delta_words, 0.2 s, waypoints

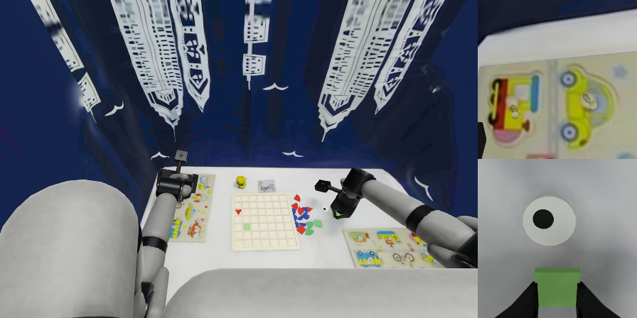R 360 691 401, 0 100 0, 67 0 74, 22. L -224 634 517, -16 69 71, 97 24 -2, 89. Base. Camera 703, 0 71 70, 100 0 0

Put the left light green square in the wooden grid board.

R left 1 up 8 away 2 tipaway 1 ccw 1 close 5 L right 0 tipaway 0 close 1 B500500500
